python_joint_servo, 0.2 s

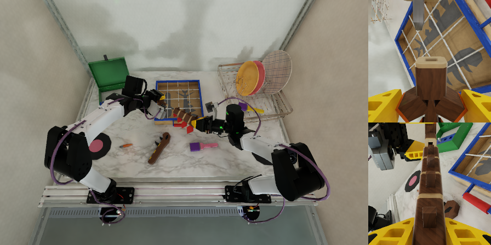R joints 22 80 32 26 -50 27, 285 -68 171, 30 92 -25, 62 -39 -68, 22. L joints -19 93 69 -24 22 103, 387 95 179, 46 -57 -68, -54 42 -73, 53. Camera -116 -2 854, 51 -2 -86, -1 -100 2
right.servo_j([0.383, 1.399, 0.551, 0.452, -0.877, 0.468])
right.gripper.move(0.022)
left.servo_j([-0.338, 1.619, 1.206, -0.412, 0.381, 1.796])
left.gripper.move(0.053)

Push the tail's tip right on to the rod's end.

right.servo_j([0.383, 1.400, 0.562, 0.416, -0.890, 0.462])
right.gripper.move(0.000)
left.servo_j([-0.340, 1.611, 1.208, -0.413, 0.375, 1.787])
left.gripper.move(0.012)
